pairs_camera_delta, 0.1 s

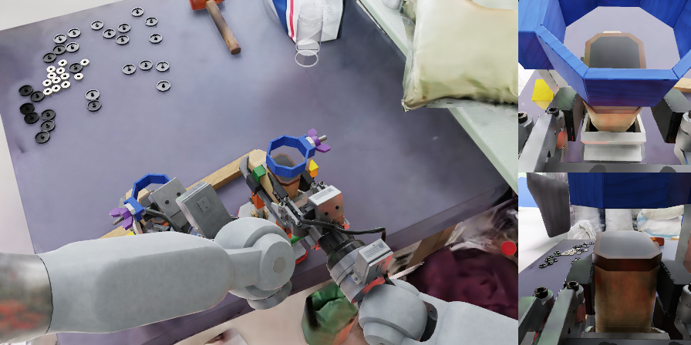R 39 -1 915, -53 -72 45, 85 -42 33, 42. L -160 69 877, -52 -12 85, 74 -56 38, 51. Camera 1030, 0 -55 -84

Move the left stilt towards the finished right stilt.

R: grip=-22 | L: position x=-5 y=+0 z=+6 rotation rx=-0.1 ry=-0.2 rz=+0.0 grip=-1
